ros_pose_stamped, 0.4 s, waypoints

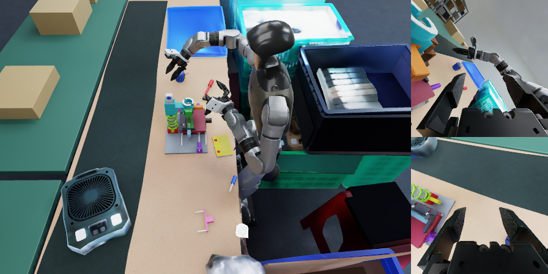R 375 -274 124, 65 35 -67, 38 -92 -11, 59. L 192 -88 201, 46 -87 16, -56 -15 82, 69. Camera 260 737 948, -3 -61 -79, -100 5 0
right_pose: {position: {x: 0.3752, y: -0.2742, z: 0.1237}, orientation: {x: -0.901, y: -0.156, z: -0.384, w: 0.129}}
right_gripper: {position: 0.0593}
left_pose: {position: {x: 0.1921, y: -0.0880, z: 0.2009}, orientation: {x: 0.648, y: -0.037, z: 0.393, w: 0.652}}
left_gripper: {position: 0.0693}

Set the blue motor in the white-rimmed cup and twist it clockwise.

right_pose: {position: {x: 0.3328, y: -0.3615, z: 0.0907}, orientation: {x: -0.956, y: 0.051, z: -0.290, w: -0.003}}
right_gripper: {position: 0.0650}
left_pose: {position: {x: 0.1923, y: -0.0881, z: 0.2011}, orientation: {x: 0.647, y: -0.036, z: 0.392, w: 0.653}}
left_gripper: {position: 0.0700}
